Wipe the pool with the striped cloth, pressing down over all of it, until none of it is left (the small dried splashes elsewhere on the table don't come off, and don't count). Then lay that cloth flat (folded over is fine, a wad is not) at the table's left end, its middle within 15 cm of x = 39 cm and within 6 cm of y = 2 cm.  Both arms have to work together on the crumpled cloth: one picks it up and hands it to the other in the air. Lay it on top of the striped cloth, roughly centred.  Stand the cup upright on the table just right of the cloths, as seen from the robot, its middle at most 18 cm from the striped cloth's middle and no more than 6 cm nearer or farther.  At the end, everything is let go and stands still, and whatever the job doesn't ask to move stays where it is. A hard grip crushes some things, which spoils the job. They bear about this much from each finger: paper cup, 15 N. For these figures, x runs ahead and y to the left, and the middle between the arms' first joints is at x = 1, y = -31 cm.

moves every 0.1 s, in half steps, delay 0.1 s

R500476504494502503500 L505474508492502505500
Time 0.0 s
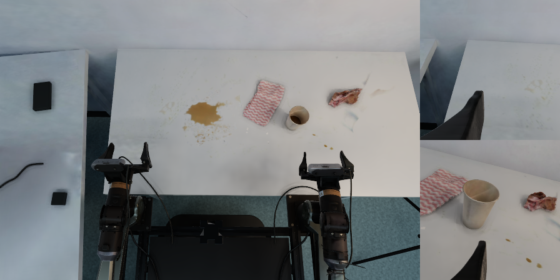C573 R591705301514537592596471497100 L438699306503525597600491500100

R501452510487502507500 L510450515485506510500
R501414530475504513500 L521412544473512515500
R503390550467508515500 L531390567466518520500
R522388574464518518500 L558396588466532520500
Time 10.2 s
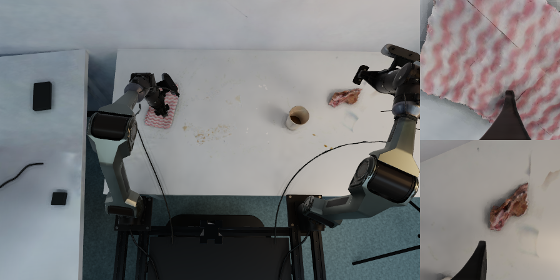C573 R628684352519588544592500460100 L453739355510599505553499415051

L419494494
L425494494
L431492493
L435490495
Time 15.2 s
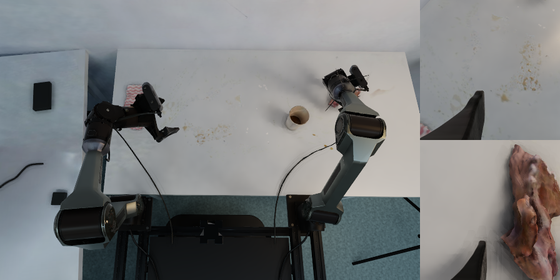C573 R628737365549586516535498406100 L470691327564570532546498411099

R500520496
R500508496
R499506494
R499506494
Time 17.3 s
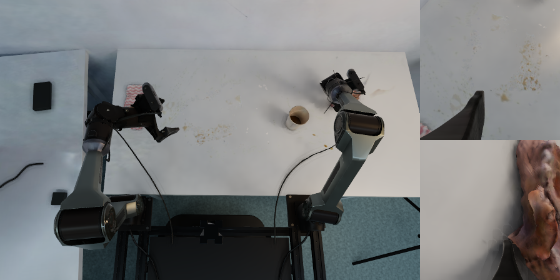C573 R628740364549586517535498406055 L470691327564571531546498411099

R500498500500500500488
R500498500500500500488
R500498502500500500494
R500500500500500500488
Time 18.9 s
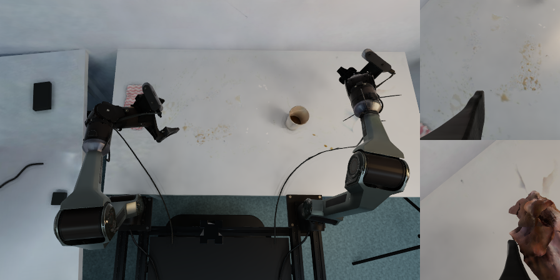C573 R622696361542576550575502434049 L470691327564571531546498411099

R349518464467418508500
R337538457465416510500
R334534453471414513500
R334526449475414515500
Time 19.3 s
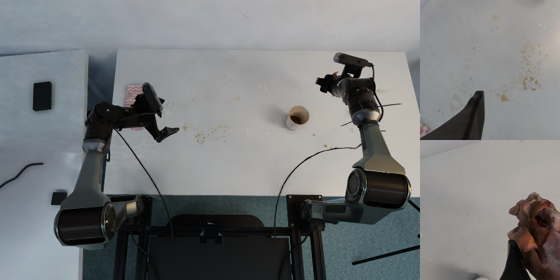C573 R596698354511587549598498481049 L470691327564571531546498411099

R335514445484412516500
R337506441490412517500
R340498436496412519500
R344490434500412522500
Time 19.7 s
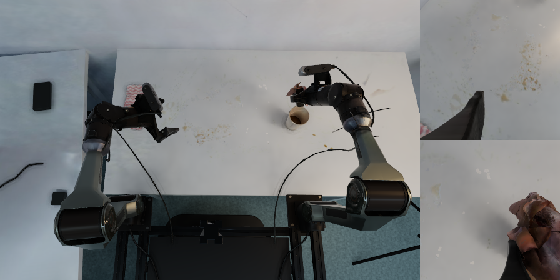C573 R574699347485590542597506523049 L470691327564571531546498411099

R350480429506414523500 L520484496504504496500
R351472425511414527500 L539468492507506489500
R359462420519416528500 L555452486508510483500
R363456418523416532500 L561442484510512479500
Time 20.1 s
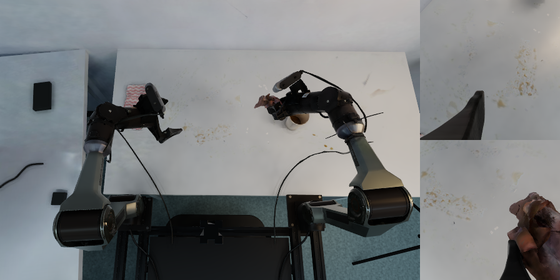C573 R547695335452583529570515570049 L475688325568567531543498410099

R372448415528420533500 L560436480510512479500
R378440414530424537500 L562434475512514477500
R397440420530434535500 L561432469510514477500
R412442429528444533500 L559432464508516477500
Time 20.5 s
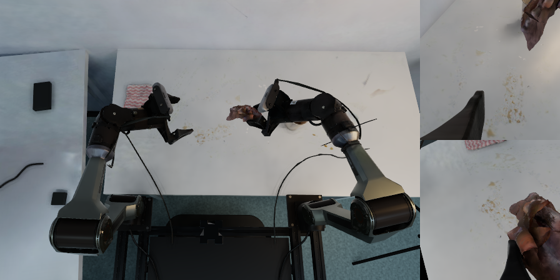C573 R528686323429568518532509594049 L485679322577557530537499407099

R436454444523458528500 L551438466508516479500
R451464455516468522500 L541446470506514481500
R471478469510482515500 L526464479503508490500
R482486480503490510500 L513478489501506494500
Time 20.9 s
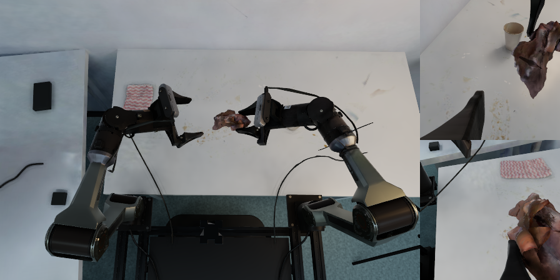C573 R521681317419557511514500599049 L492672318584548526531499405099

R488492485499494506500 L505488493
R491494489496496504500 L504490496
R491494489496496504500 L502492496
R491494487496496504500 L502492498
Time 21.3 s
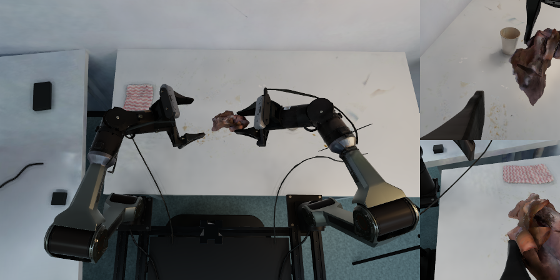C573 R520680316418557511513500599049 L492671317584547526530498405099

R493496491 L502492498
R495498494 L500494500
hold
hold
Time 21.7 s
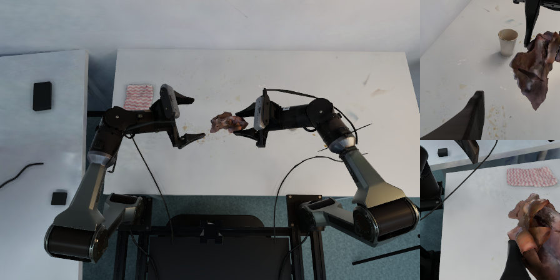C573 R519679315417555509512501599049 L493670317585547525529498404099

hold
hold
L519512506500508502495
L539524510500518502495
L566540515500530502500
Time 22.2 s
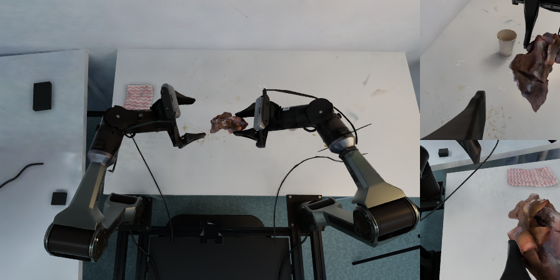C573 R519679315417555509512501599048 L495671317586547520524498403095

R500500500500500500504 L582550519500536502500
L580550516502532502500
L573544510502526502500
L559536506502520502500
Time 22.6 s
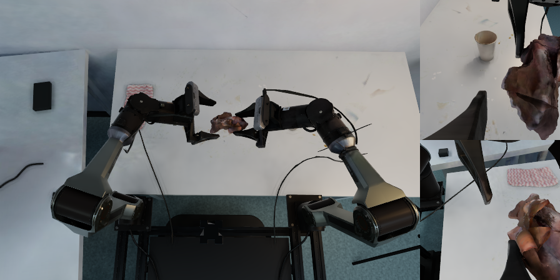C573 R519679315417555509512501599048 L508679319588548503505497400095

L547528505502516502500
L529520505502508502494
L513512505502502502494
L505508506502500502488
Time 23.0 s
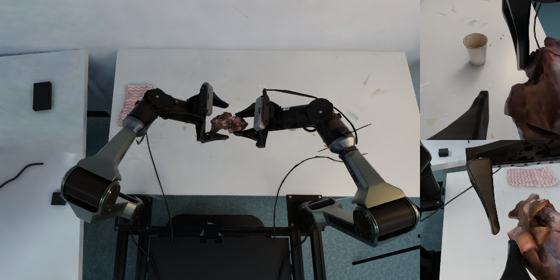C573 R519679315417555509512501599048 L514682318588548496497497400089

L503506506502500502488
L503506506502498502488
L502506504502498502488
L500506504500498502488
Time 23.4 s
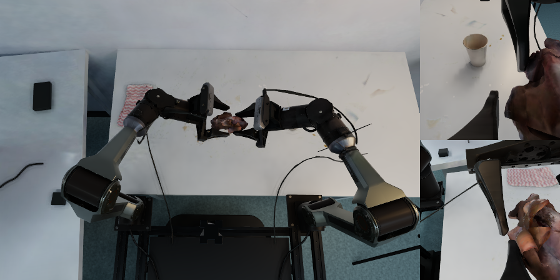C573 R519679315417555509512501599048 L514681318588548496496498400071

L499506506500498502488
L499506506500498502488
L498504504502498502488
R500500496 L498504504502498502488
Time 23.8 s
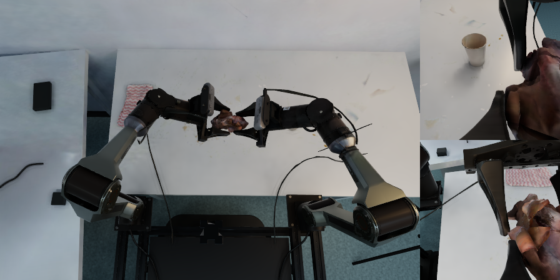C573 R520679316417555510512500599048 L514682318588548496497497400066

R500500496 L498502504502500502494
R498500496 L498502504502500500494
R498500496498498500540 L498502502502500500494
R498500496498498500540 L500502502502500500504
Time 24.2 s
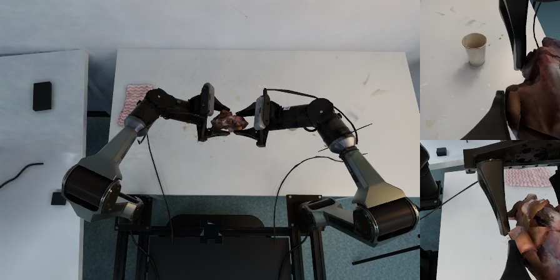C573 R519679315417555510512500599055 L514682319588548496497498400065

R500500498500500500527
R503502508502502500507 L501496492
R505502510 L501496490
R505502508 L501496490
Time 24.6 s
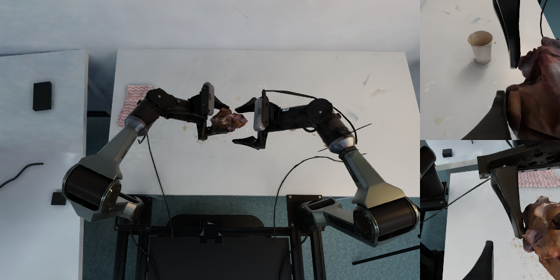C573 R519679314417555507510502599088 L514683320587549499499500400065

R503502506 L501496490
R503502506 L501498492
R503502506 L502498496
R503502506
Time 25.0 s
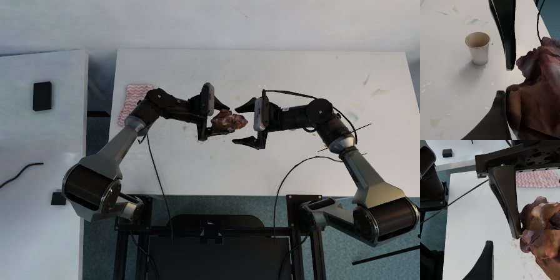C573 R519679314417555507510502599088 L514682319587548497497499400065

R503502506
R502500504
hold
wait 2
R522486500500514498512
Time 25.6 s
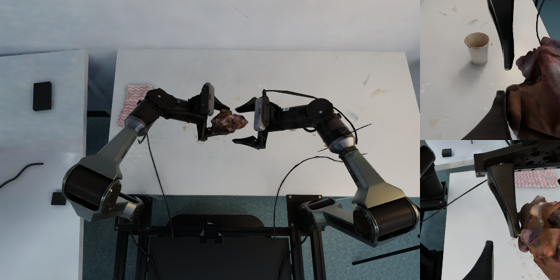C573 R519679314417555508510502599088 L514682319588548497497499400065

R546470497500530498512
R577484504493552493506 L484520516495488509500
R598508510489566487500 L467542532490476517500
R609554521482574480500 L436574559483454532500
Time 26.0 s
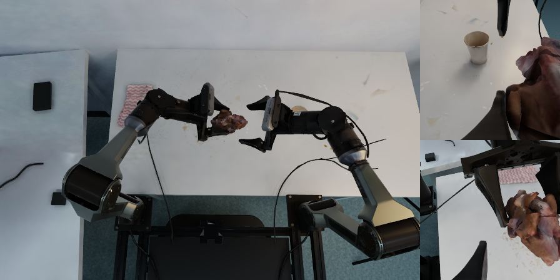C573 R529677315422558525533503594099 L513684320586550498501494400065

R612586528479576476500 L408596582482436542500
R618598530481578476500 L383602593483424544500
R624598527485580475500 L369598592486420544500
R631586520494582481500 L358588587492418539500
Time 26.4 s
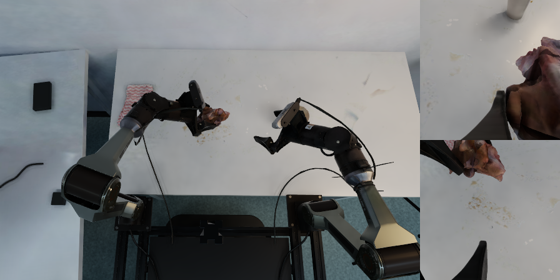C573 R547693318447571546570507571099 L497701332569570519540486409065

R637578518502582482500 L350578584498418536500
R636566510515582488500 L340562581505416532500
R635556504523580492500 L333550578511414529500
R612538498532568499500 L326532571521414524500
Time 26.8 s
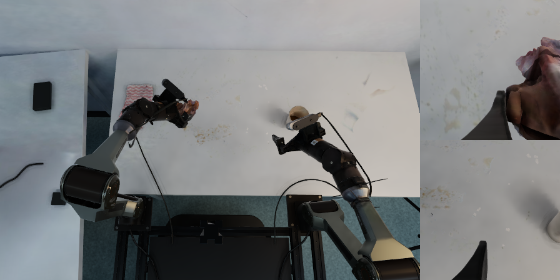C573 R569707319480574564595499530099 L472713343540581542578494438065

R588522495537556504500 L324518567528414519500
R554508494535536506500 L329496560541418510500
R534498496531524509500 L337478555551422503500
R516492500521512504500 L368480544552438499500
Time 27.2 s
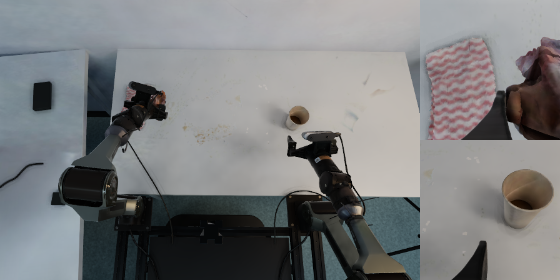C573 R581712316497562578600500504099 L445718350507576565598506482065

R506488503514506503500 L417482533545460491500
R503486506508502501500 L439494531549472485500
R501488506506500499500 L468530521535488488500
R501490506 L484556516525496493500
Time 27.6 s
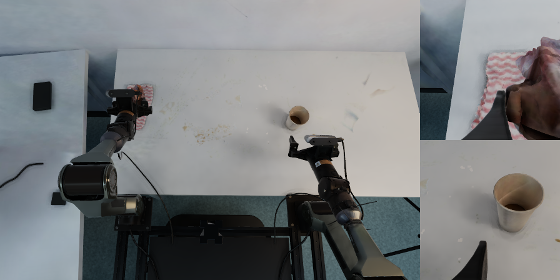C573 R582712316498560580600501502099 L431720353494561579600500507065

R501490506 L499554512516502498500
R500490504 L503540512512504501500
R500492504 L503514514510504503500
R500494502 L505498512510504503500
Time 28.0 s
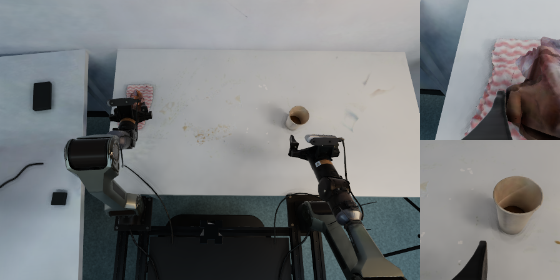C573 R582711317498558581600501502099 L430729353494559581600499508065

R500496502 L505496508506506503500
L505496506506504503500
L504496504504504504500
L504496504504506504500
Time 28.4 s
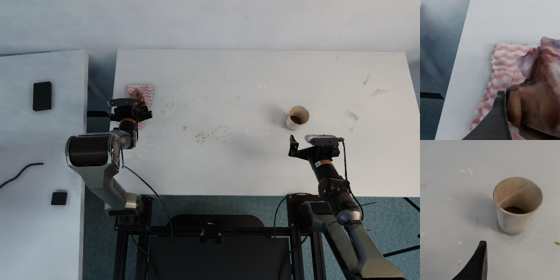C573 R582711317498558581600500502099 L430729354494557582600499508065

L504498504
L504498504
L504498502
hold
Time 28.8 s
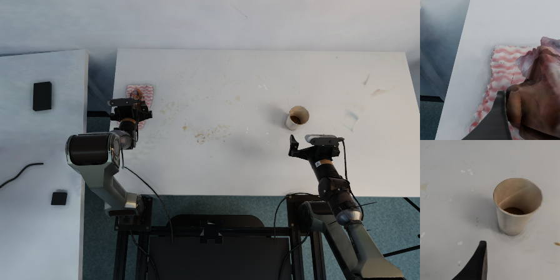C573 R582711317498558582600500502099 L430729354494556583600500507065

hold
hold
hold
hold
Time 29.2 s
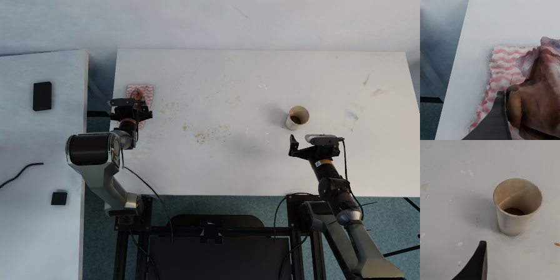C573 R582711317498558582600500502099 L431729354495555583600500506065

R498516518 L500500500500500498527
R496532535 L500500500500500498527
R494552559 L501470490500498498516
R490570573500496500500 L500440480
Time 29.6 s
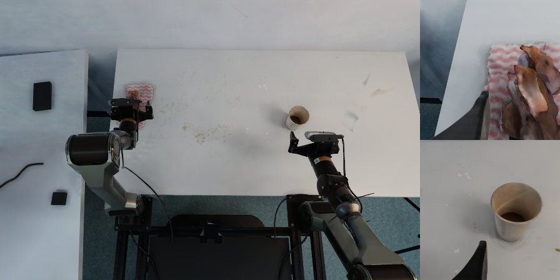C573 R583714323500557582600500500099 L431728354496555583600500505091

R487570572 L496408462492496499500
R487558568 L495394448484494500500
R491544563504496502494 L493400434476492499500
R492542557502498502494 L492408428474492497500
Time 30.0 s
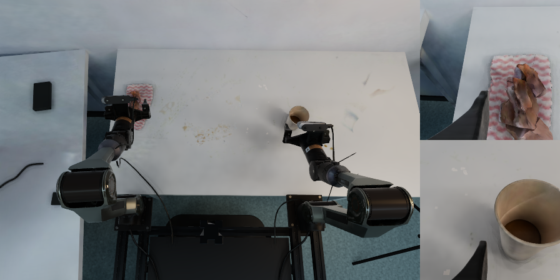C573 R582725334499558581600500502096 L431711347494559580600502506091

R493536545500498500488 L496420422473492495500
R496532537500498500488 L499428416475492493500
R496522521498498500493 L500442426479494496500
R497514508 L501456438483494496500
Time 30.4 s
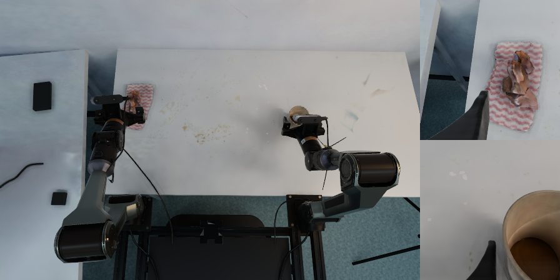C573 R581730341498557582600500503082 L431699335493570571600501509091

R498510498 L500472464490496497500
R500510496 L500482482496496496500
R500510496 L497488494
R500508496 L498488500
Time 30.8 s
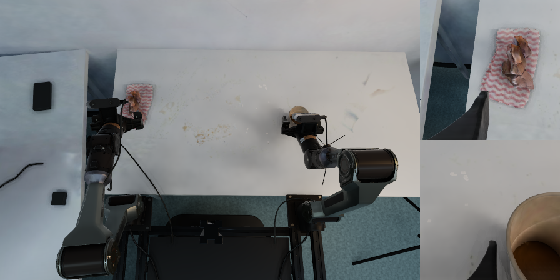C573 R581730342497557582600500503082 L431697330493573568600501510091

R500504496 L498488500
L500488500
L500490500
L500494500
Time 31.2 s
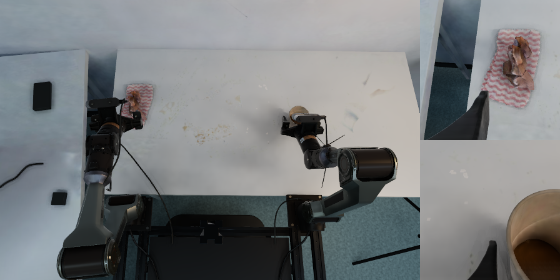C573 R581731342497558581600500503082 L431696330493573568599500510091

hold
hold
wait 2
R500502498500500500495
R500502498500500500495
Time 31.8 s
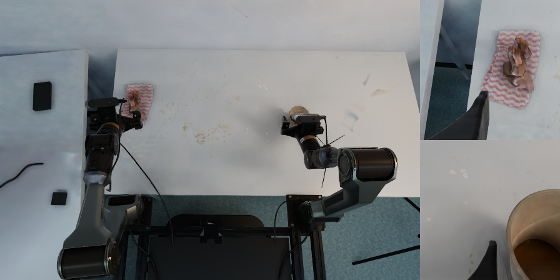C573 R581731341497558582600500503080 L431696330492573568599500511091

R500502498500500500495
R500500500500500500495
R500500500500500500495
R500500500500500500495
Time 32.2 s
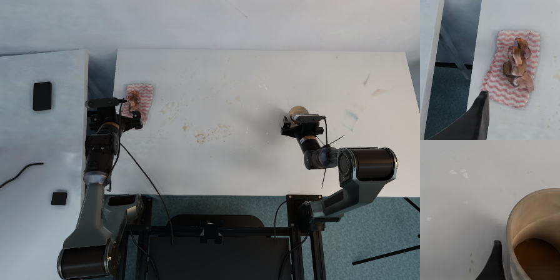C573 R581731341497558582600500503072 L431696330493573568599500511091

R500500500500500500495
R500500500500500500495
R500500500500500500495
R500500500500500500495
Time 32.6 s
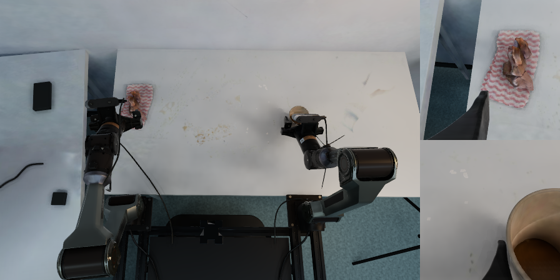C573 R581731341497558582600500503065 L431696330493573568599500511091

R500500500500500500495
hold
hold
hold
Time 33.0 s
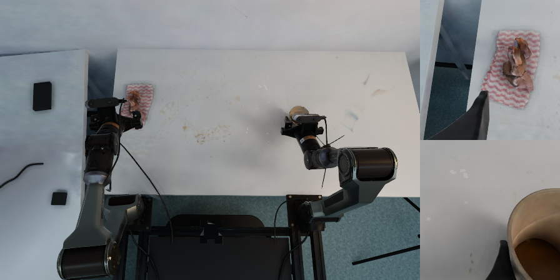C573 R581731341497558582600500503064 L431696330493573568599500511091

R500472500500500500508
R498444500
R454432507500486500500
R409434518500472500500
R366454526500458500500
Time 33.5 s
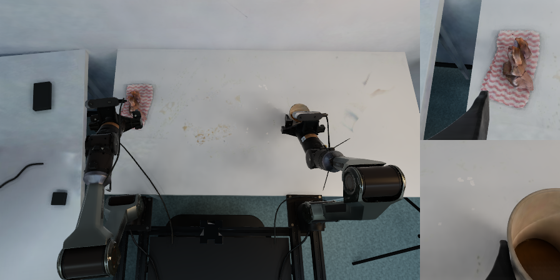C573 R577724341494558581600500507064 L431696330493573568599500511091

R346470528500454500500
R338480529500454500500
R334488530500456498500
R332492528500458498500
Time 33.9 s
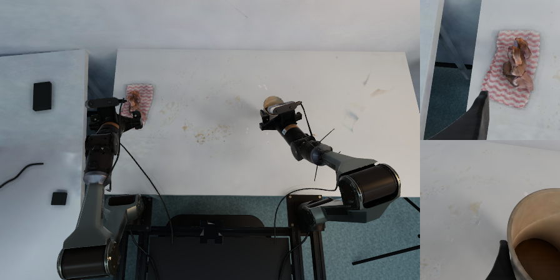C573 R551719346473558577594501533064 L431696330493573568599500511091

R332492528500462498500
R334492528500464500500
R334490530500468500500
R334492528500470500500
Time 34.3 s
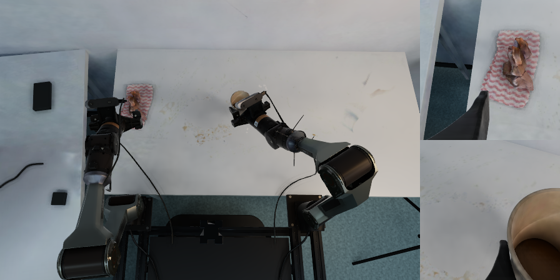C573 R520719351455558568583501555064 L431696330493573568599500511091

R332492526500472498500
R332492526500474498500
R334492526500476498500
R336490525500478500500
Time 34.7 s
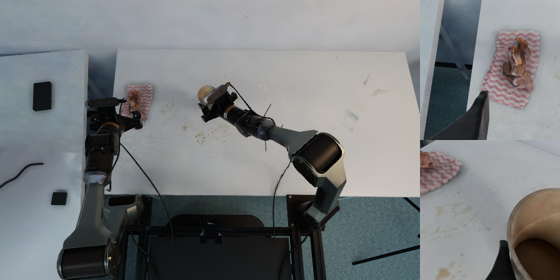C573 R491720355445558559574501568064 L431696330493573568599500511091

R336490525500480500500
R352496524500484500500
R365504520500486498500
R415526513500490498500
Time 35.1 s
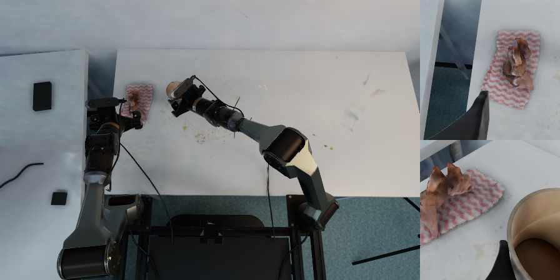C573 R468721359439558554567501574064 L431696330493573568599500511091

R456546507502494498500
R484544502
R493530507
R493502507
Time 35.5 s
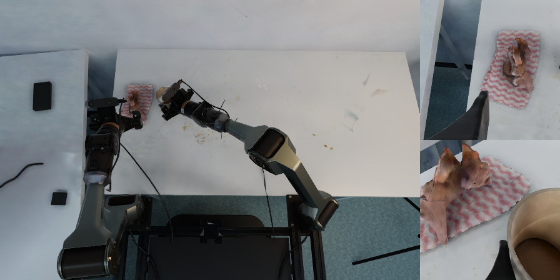C573 R460731359439560551564501577064 L431696330493573568599500511091

R496498504
R498498502
hold
hold
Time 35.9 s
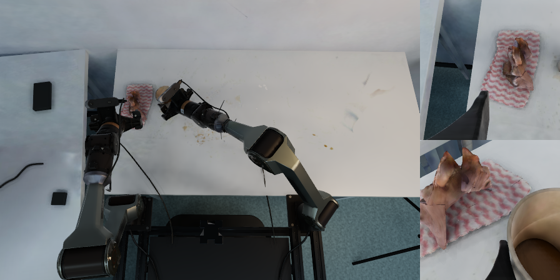C573 R459731360438559552564501577064 L431696330493573568599500511091

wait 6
R498498502500500500531
R500498502500500500531
R500496500500500500518
R500492502
